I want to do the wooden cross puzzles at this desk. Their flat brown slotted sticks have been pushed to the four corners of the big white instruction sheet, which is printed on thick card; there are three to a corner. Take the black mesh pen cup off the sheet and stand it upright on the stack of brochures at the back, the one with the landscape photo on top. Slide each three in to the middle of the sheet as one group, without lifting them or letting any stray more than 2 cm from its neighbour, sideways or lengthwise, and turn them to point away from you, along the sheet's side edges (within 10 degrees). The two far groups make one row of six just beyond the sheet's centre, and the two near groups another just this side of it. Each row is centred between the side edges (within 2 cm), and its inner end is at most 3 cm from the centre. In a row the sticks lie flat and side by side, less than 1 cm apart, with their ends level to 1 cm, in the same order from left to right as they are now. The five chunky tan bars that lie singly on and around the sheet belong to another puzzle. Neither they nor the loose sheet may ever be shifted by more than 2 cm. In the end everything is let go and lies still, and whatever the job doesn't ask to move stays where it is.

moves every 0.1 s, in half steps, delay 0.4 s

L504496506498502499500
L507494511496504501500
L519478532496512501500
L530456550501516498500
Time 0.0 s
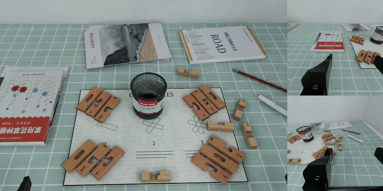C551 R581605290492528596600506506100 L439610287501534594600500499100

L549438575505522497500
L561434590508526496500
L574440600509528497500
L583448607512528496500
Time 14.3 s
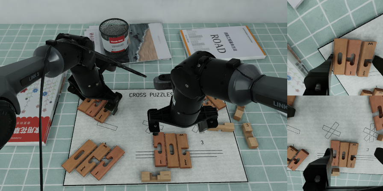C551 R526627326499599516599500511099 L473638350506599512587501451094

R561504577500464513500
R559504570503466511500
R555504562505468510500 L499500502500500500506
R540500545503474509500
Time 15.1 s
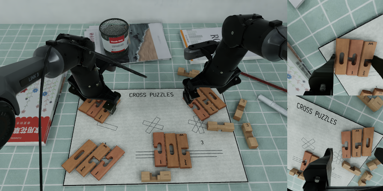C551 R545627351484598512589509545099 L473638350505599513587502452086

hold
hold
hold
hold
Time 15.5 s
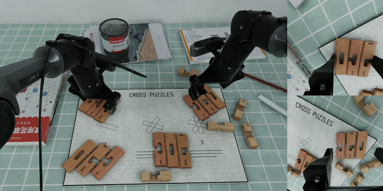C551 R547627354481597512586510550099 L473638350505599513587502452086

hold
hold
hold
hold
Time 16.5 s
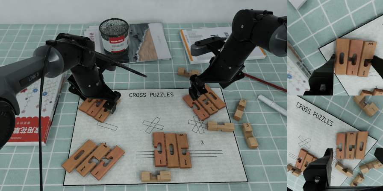C551 R547627354480597511586512550099 L473637350505599513588502452086

R502532501 L581506478498458499500
R502522501 L586506476496452499500
R500516500 L588508474496450499500
R501510498 L578506475496456501500
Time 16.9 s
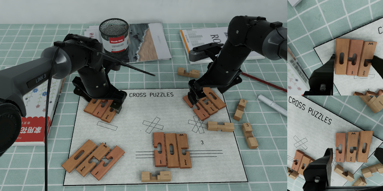C551 R548633354481598507586513550099 L478638350504599514592502460086

R501508498 L566506478496460501500
R501508498 L546504481496470501500
R501508498 L530504485497478501500
R497506497503500499500 L513502487497488501500
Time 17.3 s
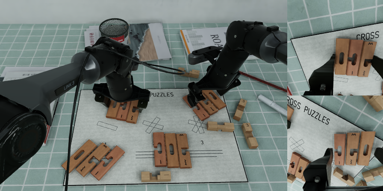C551 R548635354481598507586513549099 L493638348502599516599501484086

R495504496 L503500490497494503500
R493500496 L500498494497498503514
R492496498503498499500 L500494494497500501514
R494498498504498493500 L500476494499500502509
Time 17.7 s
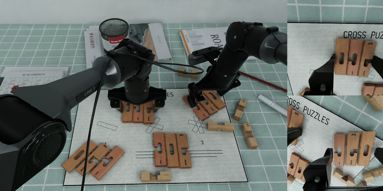C551 R548636354481598508586513549099 L501638346500599516600500500086

R496498499508500490500 L498460493
R498498499509500486500 L483440482502504501500
R498498499509500484500 L466428468503508499500
R498496499509500486500 L440434447502520501495
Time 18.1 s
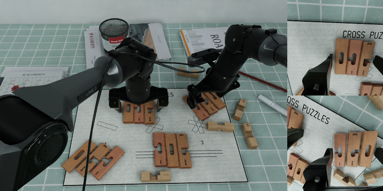C551 R548637354482598508586512549099 L502637346499599515600501502098

R498494499508502490500 L419450433499528504495
R498494499504502495495 L403472418496538505492
R499492502503502497495 L396484411496544505492
R501492503503500499492 L397500397495548503492
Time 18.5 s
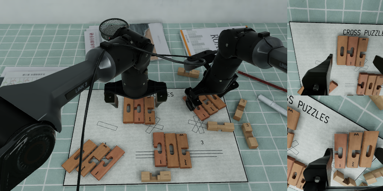C551 R547638353490599512586502550099 L498626341500599517600501497097

R499492502503500499492 L400512389495550503492
R499494502503500499492 L408524383495550503492
R499496502502500501493 L413534379495550503492
R499494502 L426538385494546500492
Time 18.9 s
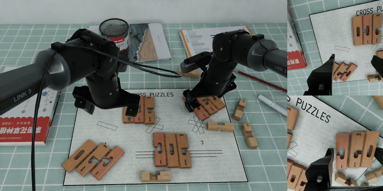C551 R547639353492599513587500550094 L482622329499599515597504478088

R499494502 L436542393494540500492
R499494502 L457534421494528498492
R499494502502500501506 L473528443496520499492
R499496502 L487518470498510499492
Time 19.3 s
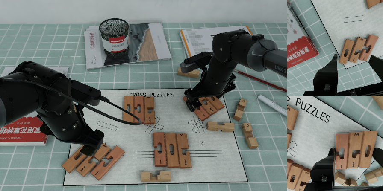C551 R547639353493599513587500550086 L464625307501599510585504448075

R499496502 L497510484499504497492
R499496502 L500506494499498497492
R500496500 L500504494499498497492
L500504494499498497492
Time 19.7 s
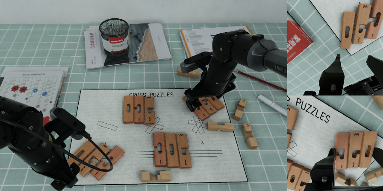C551 R547639353493599513587500550086 L457629297502600507577503436063

L500504494499498497492
L500504494499498497492
L499504496498498499492
L501502498500500500492
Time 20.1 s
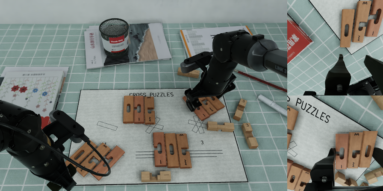C551 R547639353493599514587500550086 L457629297502600507577503436053

L500500500500500500492
L500500500500500500492
L500500500500500500492
L500500500500500500493
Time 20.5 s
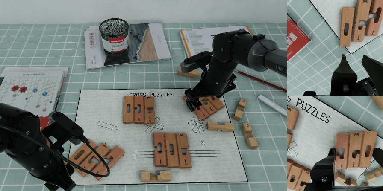C551 R547638353492599514587500550086 L457630296503600507577502436041

L500500500500500500495
hold
hold
hold
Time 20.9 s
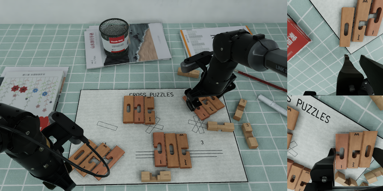C551 R547638353492599514587500550086 L457630296503600507577502436030

R494500498500504500500 L500514500497500503500
R488502498500506500500 L497526501492500506500
R475502494500516500500 L497536501489500507500
R461502489500522500500 L497542503489500509500
R447502487500534500500 L498532506494500506500
R438502484500540500500 L500524506
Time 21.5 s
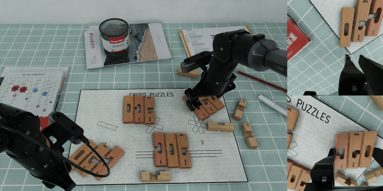C551 R547638353492599514587500549086 L457630296503600506577502436026

R434502485500544500500 L500514506
R434504485498544499500 L499510504
R440508484497540497500 L497506501
R451508484497536497500 L498506499
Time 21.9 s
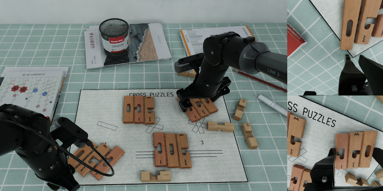C551 R541638351494599515593500536086 L457636296501600501578500437026

R468508489497528497500 L499506502
R479506493499520497500 L501506504
R492506498499510497500 L509506511
R498506499 L515504520
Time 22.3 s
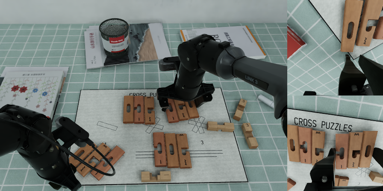C551 R529637349497599517599500514086 L458637297501600502578500437026

R502506501 L522500528
R502506501 L525498533
R502508501 L525498533
R502508501 L522498528
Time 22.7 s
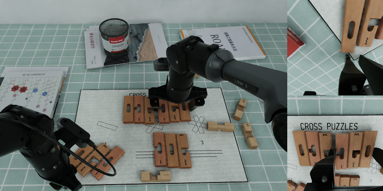C551 R525637347499599517600501504086 L458638297500600500578500437026

R502506501 L517498520
R500504500 L512498514
L506496508
L501496503
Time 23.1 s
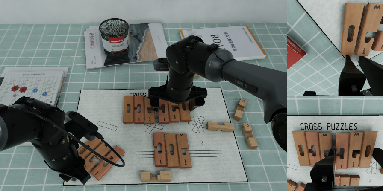C551 R525638347500599517600500503086 L462638302500600502578501437026

L498488499501502503500
L497478497
L504464501503502499540
L509452505504502495540
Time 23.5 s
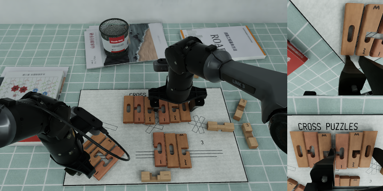C551 R525638347500599516600499504086 L464638304501600502578501437026

L529450520502502486540
L545454530500500481540
L553462536499500479527
L555472539497500478510
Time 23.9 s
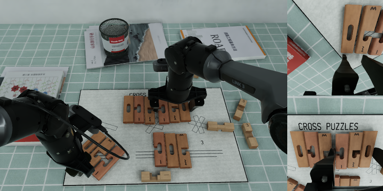C551 R525638347500599516600499504086 L463635305501600504578502437050

L541484528497500482500
L529488520498500487500
L516492509496500492500
L509496505
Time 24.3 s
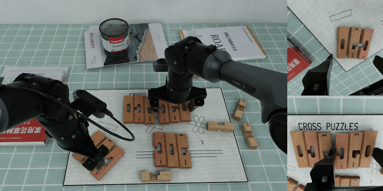C551 R525638347500599516600499504086 L472628311512599506577494437099

L504498501
hold
hold
hold
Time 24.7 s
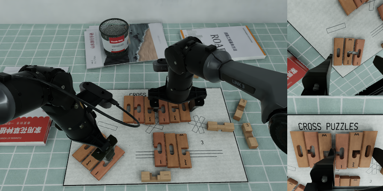C551 R525638347500599516600499504086 L475627314518598506577490437099

hold
hold
hold
hold
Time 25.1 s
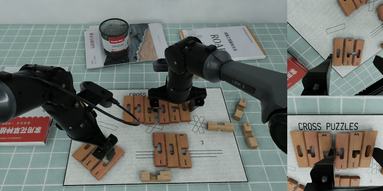C551 R525638347500599516600499504086 L475627314518598505577490437099

hold
R502496501500500500514 L498512499
R502494501500500500509 L497526501
R502490501501500509500 L497540501
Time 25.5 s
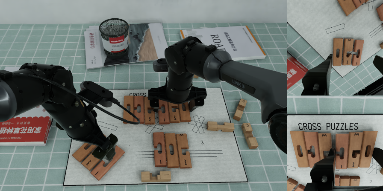C551 R525638347500599516600499504086 L475627313518598504577489437099

R502488501501500517500 L498550499
R504488499500500525500 L500544500
R501490503501500530500 L499536502
R499494502501500521500 L501522503
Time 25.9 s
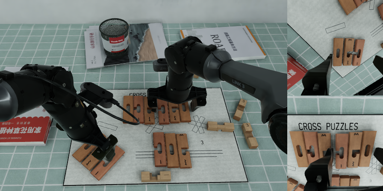C551 R525638347500599516600499504096 L475628313518598503577488437099

R499496502502500513500 L499514502
R497496501502500507485 L499508502
R500496500501500504485 L499506502
R500496500501500504478 L500506500
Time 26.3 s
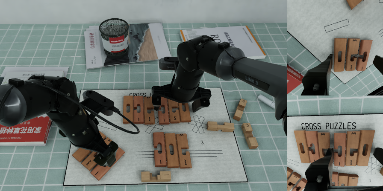C551 R526637347490598515599509503096 L475634313518598503577488437099

R502496501501500504485 L500506500
R499496502501500503489 L503504497
R499496502 L506502494
R499494502502500501507 L506502494501498503500
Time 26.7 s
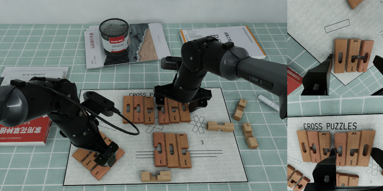C551 R526637347487598515599512504078 L475635313518598503577488437099

R500492500502500501509 L508500494
R500476500502500501527 L508500496506500506500
R500460500502500501523 L505500497510502509500
R515440492502500501517 L503500499512502514500
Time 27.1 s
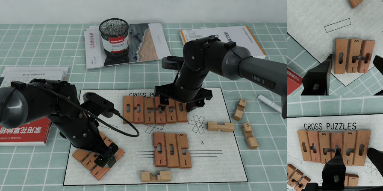C551 R526637347486598515599513504065 L475636313518598504577488437099

R532426487504500499507 L503498499514502515500
R563418474511498497500 L501498498513502513500
R588424464516494495500 L500496500510502509500
R607442451520492490500 L501494503507502504492
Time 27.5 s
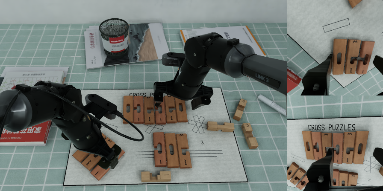C551 R526633347485597517599515504095 L476637312515599506578492438099

R616454448525488487500 L501494503506502502492
R617474439528486484500 L501494503506502502486
R612488434528486484500 L502494501504502501490
R598504433526486483500 L502496501504500501495
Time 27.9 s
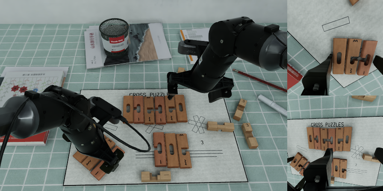C551 R535619342484596523599515506099 L476638312509599510578499438097

R586512438522486484500 L501500503
R561516455515488486500 L501500503
R542516469510490489500 L499500502500500500506
R521510488504494493500
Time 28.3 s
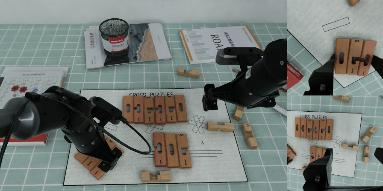C551 R556614330489592537599506514099 L476637312508599511578501437086

R511504497504496495500
R506502502
R505502504
R503502503
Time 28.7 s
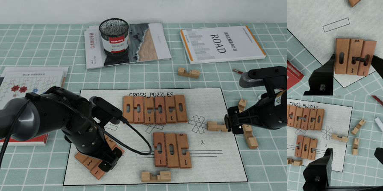C551 R564616323491590543598500519099 L476637312508599512578502438086

R504502501
R504502501
hold
hold
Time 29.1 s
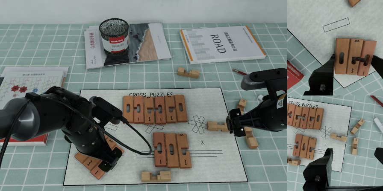C551 R564616323492590543598500520099 L476637312508599512578502438086

hold
L504500499500496500500
L506502500500490500500
L516502501500476500500
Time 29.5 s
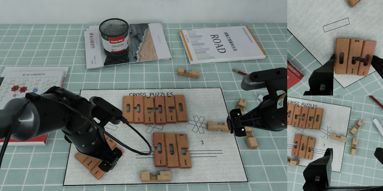C551 R565616323492590544598499520099 L476637312508599512578502438086

L527504502500464500500
L540504507498450499500
L545506511498440499500
L553506511498436499500
L560506511497434501500
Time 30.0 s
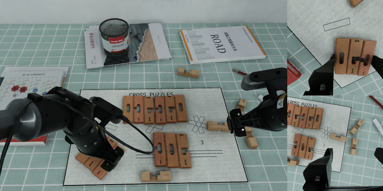C551 R565616323492590544598498520099 L478637312506599513584502446086

L561506505497440501500
L559506498497448501500
L542504493497464501500
L530504491497476501500
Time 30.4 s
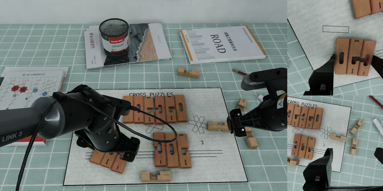C551 R565616323492590544598498520099 L486638315503599515596501472086

L515502492497488501500
L506498494
L501500496
L501500496
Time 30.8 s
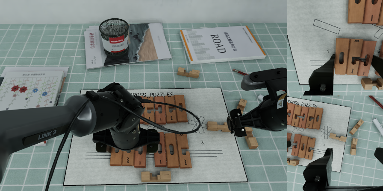C551 R565616323492590544598498520099 L496638315500599515600500500086

hold
hold
hold
hold
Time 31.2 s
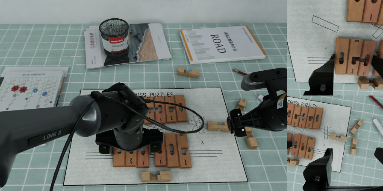C551 R565616323492590544598498520099 L497637315499599515600501501086

hold
hold
hold
hold
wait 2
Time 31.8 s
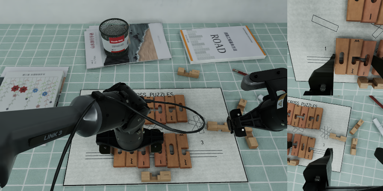C551 R565616323492590544598498520099 L497637315499599514600501502086

L497498501502500501514
L495494503502500501509
L495490503501500490500
L497488501502500482500
L496488501502502475500
L497494501500500473500
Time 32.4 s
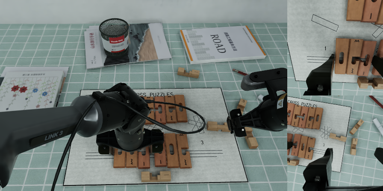C551 R565616323492590544598498520099 L497637315498599514600501502096

L499498502501500479500
L501500503501500485500
L501498503501498492484
L499498502502498494484
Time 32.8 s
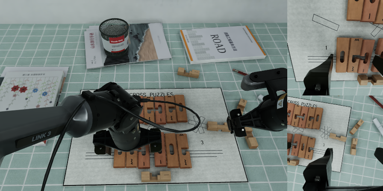C551 R565616323492590544598498520099 L496636314505599514600495501096

L499498504502498494477
L499498504502498494484
L499496504501498496492
L499498502
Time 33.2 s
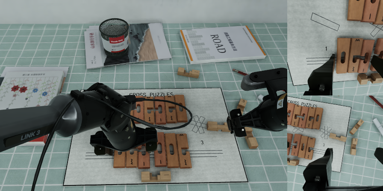C551 R565616323492590544598498520099 L496636314511599513599489501084

hold
hold
hold
hold
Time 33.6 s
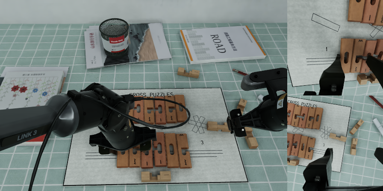C551 R565616323492590544598498520099 L496636315513598514599487502065

L500496500500500500507
L500494500500500500507
L500476500501500498526
L500460500503500499523
L485442495504502501517
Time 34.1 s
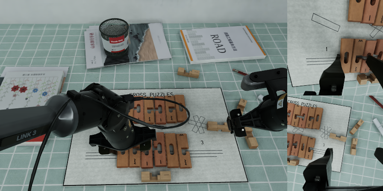C551 R565616323492590544598498520099 L496636315513598514599487502066

L471428493504502501507
L444422486511504506500
L421420478518508508500
L391438466527512515500
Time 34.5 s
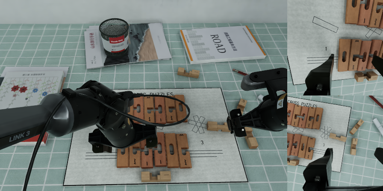C551 R565616323492590544598498520099 L496632315515598516599485502094

L373454458531516521500
L378478456530516523500
L390492462532518523500
L422504474523516518500
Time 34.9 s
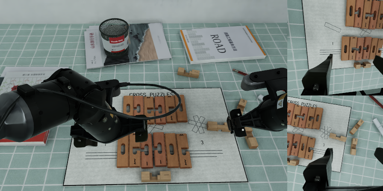C551 R565616323492590544598498520099 L488619312515596523599485499099

L447510483517512514500
L474506496510508509500
L487502502506504506500
L494498504505502504500
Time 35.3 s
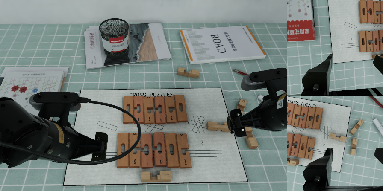C551 R565616323492590544598498520099 L467616303507592539599497488099

L498498506
L499498504
L499498504
L499500504
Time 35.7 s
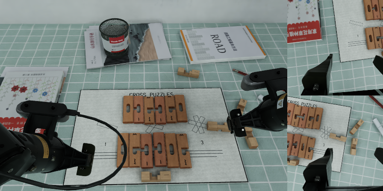C551 R565616323492590544598498520099 L464617302506591541599500485099

hold
hold
hold
hold
